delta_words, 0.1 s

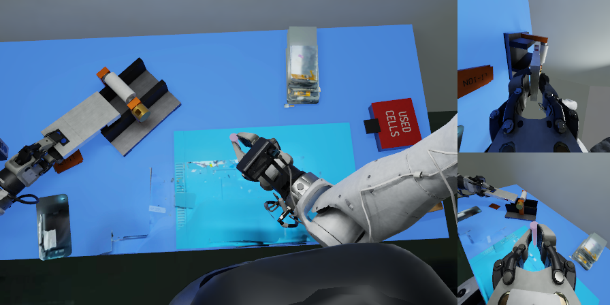R 17 800 230, -72 23 65, 64 -13 75, 9. L -374 901 261, 61 21 76, 4 -97 24, 14. Camera 1005, 0 97 25, 100 0 0

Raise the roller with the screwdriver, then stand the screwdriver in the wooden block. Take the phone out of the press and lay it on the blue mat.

R right 29 down 2 near 5 tipnear 1 cw 2 tipleft 1 close 9 L left 3 up 15 near 1 tipnear 3 tipright 4 close 14
